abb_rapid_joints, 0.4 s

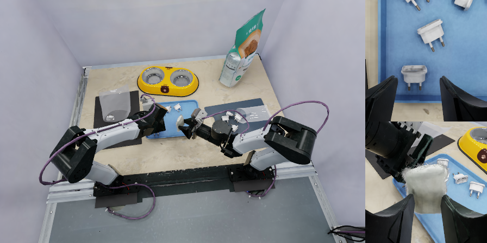R joints 55 78 12 65 1 -1, 213 -10 143, 59 80 -2, 81 -59 1, 34. L joints -46 83 43 -19 -27 -42, 261 117 57, 64 -1 -76, 6 -100 7, 55. Camera -190 12 889, 49 -3 -87, -10 -99 -2
T_ROB_R: MoveAbsJ [55.4,77.5,12.1,64.8,0.9,-0.7], vmax, fine, tool0;
T_ROB_R: g_MoveTo 34.2;
T_ROB_L: MoveAbsJ [-45.7,82.7,43.4,-18.8,-26.9,-42.4], vmax, fine, tool0;
T_ROB_L: g_MoveTo 55.0;

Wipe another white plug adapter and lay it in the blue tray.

T_ROB_R: g_MoveTo 0.0;
T_ROB_L: MoveAbsJ [-46.1,83.3,43.6,-18.9,-46.1,-37.6], vmax, fine, tool0;
T_ROB_L: g_MoveTo 11.8;
